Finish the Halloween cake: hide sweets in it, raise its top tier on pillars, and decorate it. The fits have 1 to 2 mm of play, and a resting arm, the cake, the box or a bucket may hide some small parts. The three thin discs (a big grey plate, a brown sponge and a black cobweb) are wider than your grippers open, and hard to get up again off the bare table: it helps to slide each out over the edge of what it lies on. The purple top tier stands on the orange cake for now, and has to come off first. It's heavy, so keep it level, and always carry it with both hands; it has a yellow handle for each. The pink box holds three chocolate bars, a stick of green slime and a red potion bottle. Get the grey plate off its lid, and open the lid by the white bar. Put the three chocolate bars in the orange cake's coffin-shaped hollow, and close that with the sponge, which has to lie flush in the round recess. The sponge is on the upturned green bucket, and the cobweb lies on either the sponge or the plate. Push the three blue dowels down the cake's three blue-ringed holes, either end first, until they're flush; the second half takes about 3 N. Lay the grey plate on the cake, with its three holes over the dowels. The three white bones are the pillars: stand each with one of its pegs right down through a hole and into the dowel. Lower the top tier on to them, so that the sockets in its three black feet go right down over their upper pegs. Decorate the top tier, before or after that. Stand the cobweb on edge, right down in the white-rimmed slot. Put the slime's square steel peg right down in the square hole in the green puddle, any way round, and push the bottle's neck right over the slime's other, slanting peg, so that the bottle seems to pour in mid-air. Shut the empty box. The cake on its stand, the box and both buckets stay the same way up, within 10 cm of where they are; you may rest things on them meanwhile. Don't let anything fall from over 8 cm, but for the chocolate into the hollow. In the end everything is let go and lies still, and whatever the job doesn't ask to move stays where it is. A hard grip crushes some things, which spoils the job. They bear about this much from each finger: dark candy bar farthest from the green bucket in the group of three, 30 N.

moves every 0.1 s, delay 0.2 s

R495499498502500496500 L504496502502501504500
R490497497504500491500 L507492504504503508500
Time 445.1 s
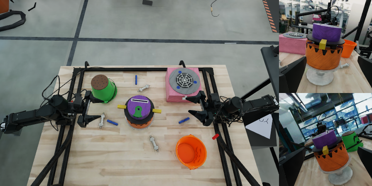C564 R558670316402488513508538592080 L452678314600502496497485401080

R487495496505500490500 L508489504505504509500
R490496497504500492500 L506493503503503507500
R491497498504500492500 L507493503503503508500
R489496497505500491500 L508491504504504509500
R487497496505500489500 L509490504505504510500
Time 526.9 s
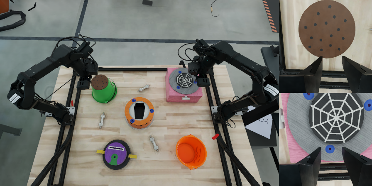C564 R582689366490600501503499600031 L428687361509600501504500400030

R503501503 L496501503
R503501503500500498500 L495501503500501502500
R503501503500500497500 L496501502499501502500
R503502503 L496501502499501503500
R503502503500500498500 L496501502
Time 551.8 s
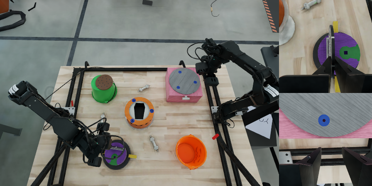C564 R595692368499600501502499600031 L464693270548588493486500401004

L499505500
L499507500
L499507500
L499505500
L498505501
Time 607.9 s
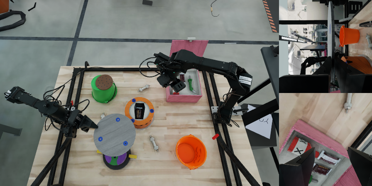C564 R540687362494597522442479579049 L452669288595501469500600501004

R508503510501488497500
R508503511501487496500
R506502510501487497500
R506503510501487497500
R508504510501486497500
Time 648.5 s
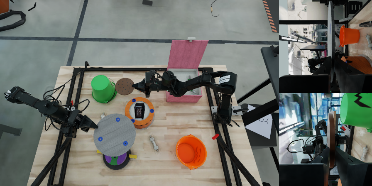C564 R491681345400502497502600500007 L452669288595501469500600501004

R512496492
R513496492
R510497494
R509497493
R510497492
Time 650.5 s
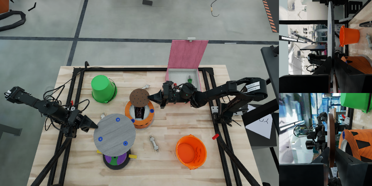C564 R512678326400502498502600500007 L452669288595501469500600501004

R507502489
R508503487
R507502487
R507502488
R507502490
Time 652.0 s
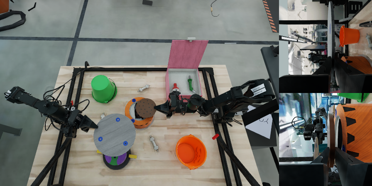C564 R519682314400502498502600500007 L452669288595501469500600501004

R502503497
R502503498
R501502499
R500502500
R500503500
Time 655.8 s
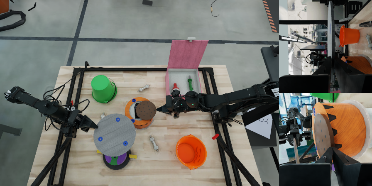C564 R522685313407538499538593499000 L452669288595501469500600501004

R493500500
R494501500
R494500500
R495500500
R495500500
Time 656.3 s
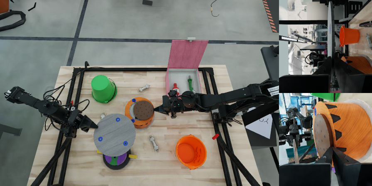C564 R519685313407538499538593499000 L452669288595501469500600501004

R495499500
R496501500
R496501500
R496501500
R495500499
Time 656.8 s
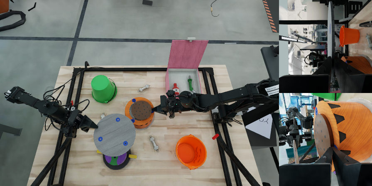C564 R516685313407538499538593499000 L452669288595501469500600501004

R495500500
R496500500
R496501500
R496501499
R497501500
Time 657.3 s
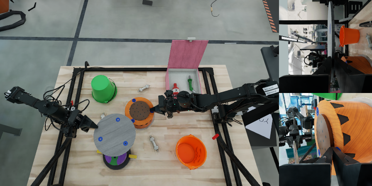C564 R514685314408538499538592499000 L452669288595501469500600501004

hold
hold
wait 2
R502494499502499500500
R503489499504497499500
R503485499505496499500
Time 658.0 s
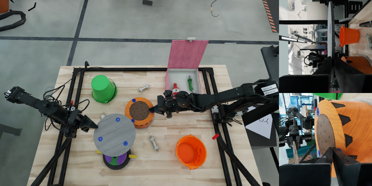C564 R514685314408538499538592500000 L452669288595501469500600501004

R503486500505497498500
R503489499504498499500
R502490498508494498500
R502492497513491496500
R502493497516489495500
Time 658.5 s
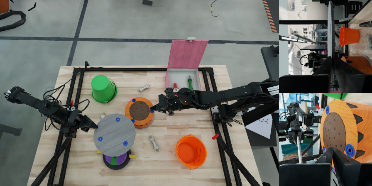C564 R515679313409541496540591511000 L452669288595501469500600501004

R502493497516488496500
R502495499516489496500
R502495499516489496500
R502495500516489495500
R501495502516489495500
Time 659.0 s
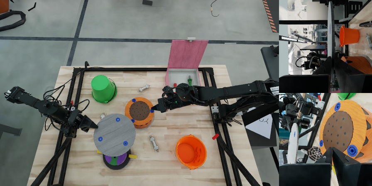C564 R516676313414550491542580544000 L452669288595501469500600501004

R501496502516488495500
R501497503516489496500
R501497503516489496540
R501497503515489495540
R501498503515489495540
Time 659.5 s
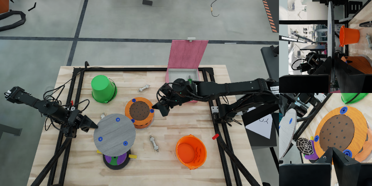C564 R517673314420559490536560571009 L452669288595501469500600501004

R501498502516489495540
R500498502516489496537
R500498502516489496524
R501498502516489496508
R501498500516489495500
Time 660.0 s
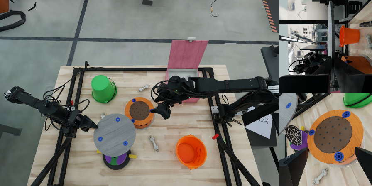C564 R517672316428568492524536590078 L452669288595501469500600501004

R501497499516489495500
R501498499516489495500
R501495498516489495500
R501493498516489495500
R501495499509493497500
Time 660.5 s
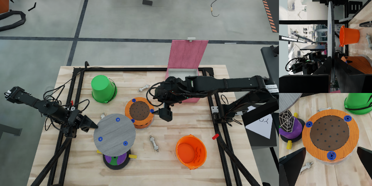C564 R517670315435576498507508599079 L452669288595501469500600501004

R501499500503498499500
hold
hold
hold
hold
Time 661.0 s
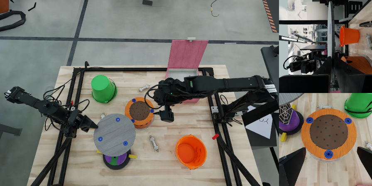C564 R517668315437578501501500600079 L452669288595501469500600501004

hold
L505502503500498500497
L509504507500494500497
L510503510499492499497
L511506510500492500497
L511505509500492500497
L511505508500493500497
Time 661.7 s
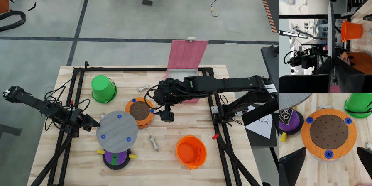C564 R517668315437578501501500600079 L456669291597499477501600500004

L511505509499492500497
L511506509499492500497
L511506508500492500497
L510505508500493501497
L509506508500493501497
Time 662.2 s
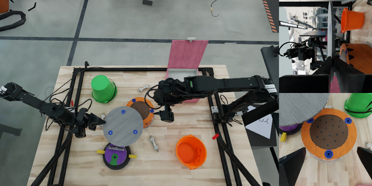C564 R517669315437578501501500600079 L461672295600499490501600500004

L510506508500492500497
L511506508500492500497
L511505509500491500497
L510505508499493500497
L510505507500493500497
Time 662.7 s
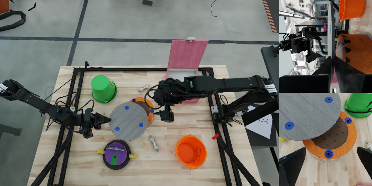C564 R517669315437578501501500600079 L467676299600501503499600501004

L510505508500493500497
L509506506500494500497
L508505507499494500497
L507504506500494500497
L507504505500494500497
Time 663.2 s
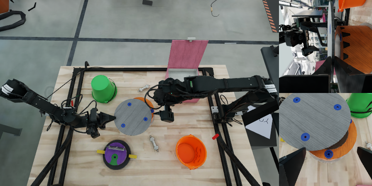C564 R517669315437578501501500600079 L471679302599501514499600500004

L505502504500496500497
L504502503500497500497
L505502503500497500497
L505502504500497500497
L505502503500497500497
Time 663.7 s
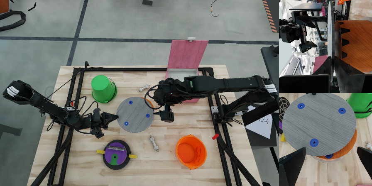C564 R517669315437578501501500600079 L474680304598501521499600500004

L504503503500497500497
L504501502500497500497
L504501503500497500497
L504502503
L504502503500497500497
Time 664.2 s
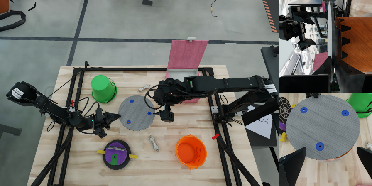C564 R517669315437578501501500600079 L476681305596501526499600500004

L504502502
L504502503500497500497
L504502503499497499497
L503502503499497500497
L503502503
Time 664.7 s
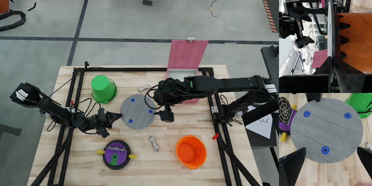C564 R517669315437578501501500600079 L478683307595501531499600500004

L502501501
hold
hold
hold
hold
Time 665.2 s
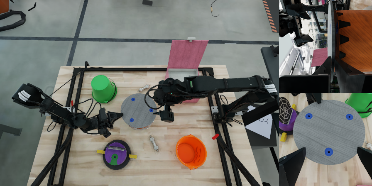C564 R517669315437578501501500600079 L478683307595501532498600500004

L500502500500499499497
L500504500
L500504499
L500505500500500499497
L500504500
L501502500
L502502500
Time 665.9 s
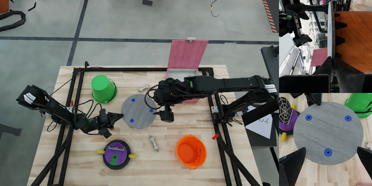C564 R517669315437578501501500600079 L478684307594499533501600499004

L503501500
L502501500
L501502500
hold
hold
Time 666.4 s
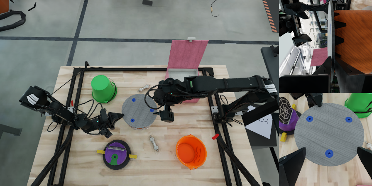C564 R517669315437578501501500600079 L479685307594499533501600500004

hold
hold
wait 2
R501500506502497497460 L500500500500500500517
R503500511503495494460 L500500500500500500517
R505501514504493493469 L500500500500500500513
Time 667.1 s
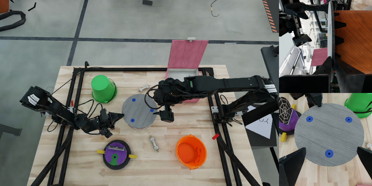C564 R517668316438578501501499600067 L479685307594499533501600500006

R504501511503494494489
R502502511503495495500 L497499499
R501504512502496495500 L493500498
R501506513502496495500 L491501497
R500506514502496495500 L491500497
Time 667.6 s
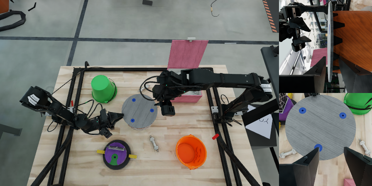C564 R519669323446584500491494599037 L478686307595499532501600500019

R501505514503495495500 L491500498
R501504510502496496500 L493499498
R500506510502497497500 L495499500498499500500
R499507511502497497500 L497498500495500500500
R499508513502497496500 L497498500495500500500
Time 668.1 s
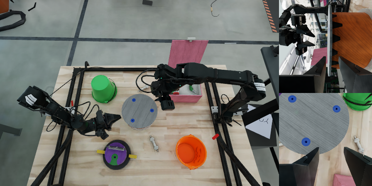C564 R519671329452588500484491598037 L474685306595499533501600500019

R499508513502497496500 L497498500494500500500
R499507513502497496500 L496498500495500500500
R499507513502496496500 L497499500495500500500
R499507513502496496500 L497498500494500500500
R498508512502497497500 L498498501494500500540
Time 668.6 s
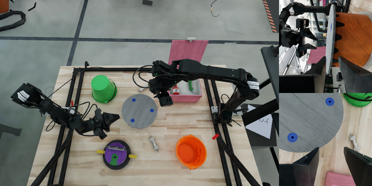C564 R518675335458591501478489597037 L473685306595502532501600491019

R498509512501498497500 L498498501494499500540
R498509511501497497500 L499497501494499500540
R498509512502497496500 L499497501494500500529
R498510512502497496500 L499498501494500500517
R497510512502497497500 L500497501494500499507
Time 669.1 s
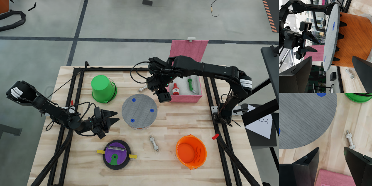C564 R517679342463593501473488595037 L472684306594506533500598480073

R497509512501497497500 L500497501494500499500
R499506508501498497500 L499498501496500500500
R498506508501498498500 L499499501496500500500
R497508509501498498500 L500497501495500500500
R497511511502498497500 L500497501494500500500
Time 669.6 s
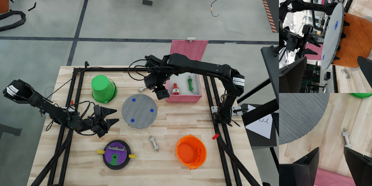C564 R516682346468595502468487594037 L471683307594509533500596472079

R497511511502497497500 L500497501494500500500
R497510510501497497500 L499497501494500499500
R496509511501497497500 L500497501494500499500
R497510511502498496500 L500498502494500500500
R498507507501498498500 L500498501496500500500
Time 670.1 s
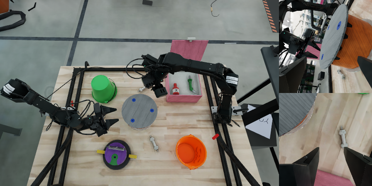C564 R514687352472596503463487592037 L471682307594512532501593463079

R498507506501498498500 L499498501496500500500
R497510508501498498500 L500497500495500499500
R496512510501498497500 L500497501494500500500
R496512510501498497500 L499497501494500500500
R496511510502497497500 L499498502494500500500
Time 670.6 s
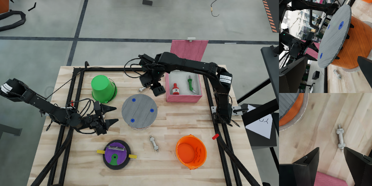C564 R512692356476597504460486590037 L471681308594514531501589455079

R496511509502497497500 L499497501494500499500
R497512510502498497500 L500497501494500499500
R498508506 L500498500496500500500
R497508505501498498500 L500498500496500500500
R496510507501497497500 L500497501495500500500
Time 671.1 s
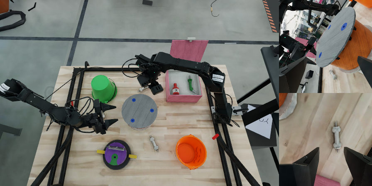C564 R511697361480598506456486589037 L471681308594518530501585447079

R496512508501497497500 L499496501494500499500
R496513508501498497500 L499497501494500499500
R496512508502498497500 L499497501494500500500
R496512509502498497500 L499497501494500500500
R496512508501497497500 L500497501494500500500
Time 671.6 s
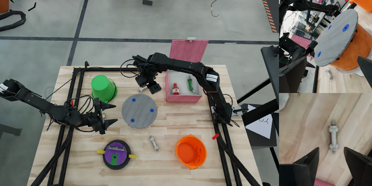C564 R508702364484598507452486586037 L470680309594520528501579439079

R497508505 L500498501496500500500
R498509505501498498500 L500498501496500500500
R497512505502498497500 L499497501496500499500
R496514506502498497500 L499496500494500499500
R497514506501497497500 L499497501494500500500
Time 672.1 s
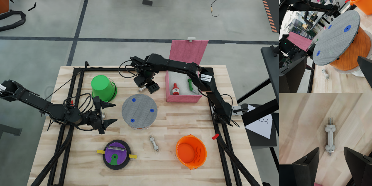C564 R507708367488599509448486584037 L470679309594523527501574433079

R497513505501497497500 L499498501494500500500
R497512505501498497500 L500498501495500500500
R498511505501499497500 L500497501496500499500
R498510504501498498500 L500497501496500499500
R498506502
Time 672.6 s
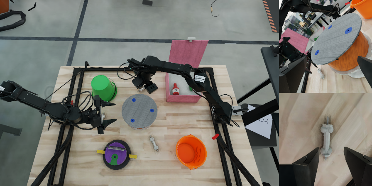C564 R505714370492599511444487582037 L470678310594525525501568427079

R499503501 L499496501490500500500
L498494503484500500500
L498495502487500500500
L498495501489500500500
L498494502488500500500
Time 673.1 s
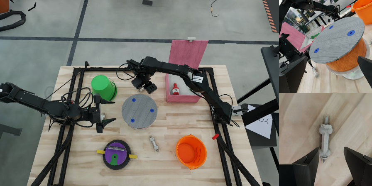C564 R505715370493599511443487581037 L469677310594529520501554416079

L498495503487500500500
L499496502488501499500
L499495502488500499500
L499495503488500500500
L499496501491500500500
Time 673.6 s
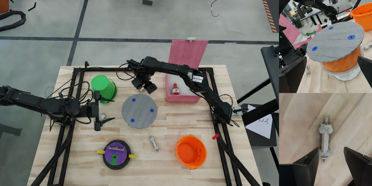C564 R505715371493599511443487581037 L469675312593532515502536407079

L499496502492500500500
L498495501490500500500
L498494503488500499500
L498496501490500500500
L498496501491500500500
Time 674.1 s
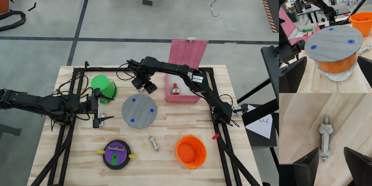C564 R505715371493599511443487581037 L468673313593535509503519402079

L498495499491500500500
L497495501490500499500
L497495500490500499500
L498497501494500500500
hold
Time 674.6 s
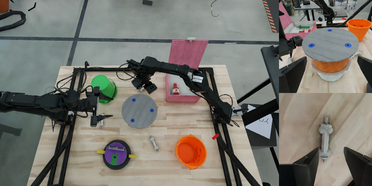C564 R505715371493599511443487581037 L467672313593536503503502400079

hold
hold
hold
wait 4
R500506499500502499489
R500512498500503500489
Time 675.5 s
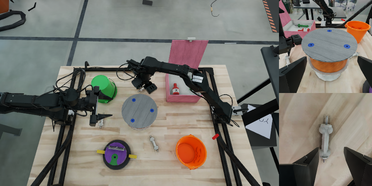C564 R505715371493599511443487581037 L466671313593536503503500400079

R500515497500504500493
R500516498500504500500
R499514499500504500500
R499510499
R500510499
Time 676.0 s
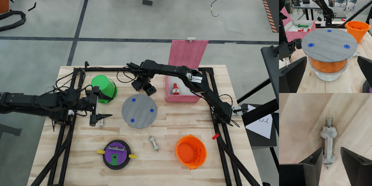C564 R505722370494599511448487584027 L466671313593536503503500400079

R499510499
R499511499
R500506500500500500473
R501502500500500500473
R501501500500500500485
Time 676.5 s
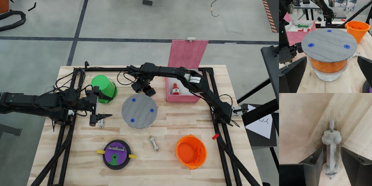C564 R505727369494599511448487585015 L466671313593536503503500400079

R500500500500500500488
R500500499500500500488
R499500499500500500488
R500494500
R500488500
R500484500
R500488500
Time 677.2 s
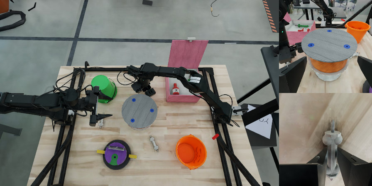C564 R505725369495599511448488585013 L466671313593536503503500400079

R500489500
R500487499
R500484500
R500488500
R500494500
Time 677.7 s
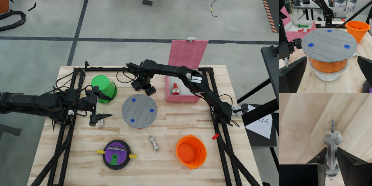C564 R505718369495599511448487585013 L466671313593536503503500400079

hold
hold
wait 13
R498499501501500502490
R494493503501501506490
R488485503501501511490
